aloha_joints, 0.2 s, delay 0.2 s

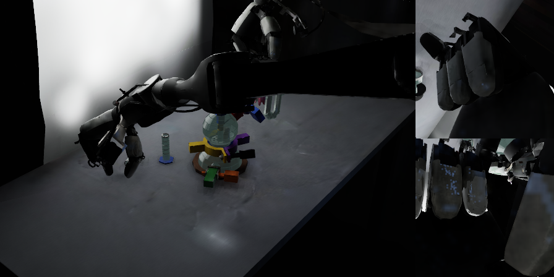R joints 5 -74 82 12 -60 -28, 416 -43 252, -52 79 -32, -72 -21 66, 30, tips 43 102 69, 46 45 74, 27 74 5, 40 74 -9, 51 73 -27. L joints 27 -82 107 52 32 1, 569 295 43, -4 -40 -91, 94 30 -17, 35, tips 35 -104 70, 35 -42 72, 12 -75 5, 24 -76 -10, 38 -77 -26. Camera -248 942 737, 56 -66 -51, -76 -65 0
[0.479, -1.430, 1.868, 0.902, 0.551, 0.025, 0.37, 0.035, -0.104, 0.070, 0.035, -0.042, 0.072, 0.012, -0.075, 0.005, 0.024, -0.076, -0.010, 0.038, -0.077, -0.026, 0.089, -1.286, 1.423, 0.205, -1.044, -0.496, 0.31, 0.043, 0.102, 0.069, 0.046, 0.045, 0.074, 0.027, 0.074, 0.005, 0.040, 0.074, -0.009, 0.051, 0.073, -0.027]

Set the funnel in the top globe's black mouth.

[0.451, -1.629, 2.054, 0.988, 0.588, -0.066, 0.44, 0.035, -0.103, 0.070, 0.035, -0.043, 0.072, 0.012, -0.075, 0.005, 0.024, -0.076, -0.010, 0.038, -0.077, -0.026, 0.089, -1.286, 1.423, 0.205, -1.044, -0.496, 0.36, 0.043, 0.101, 0.069, 0.046, 0.045, 0.074, 0.027, 0.074, 0.005, 0.040, 0.074, -0.009, 0.051, 0.073, -0.027]
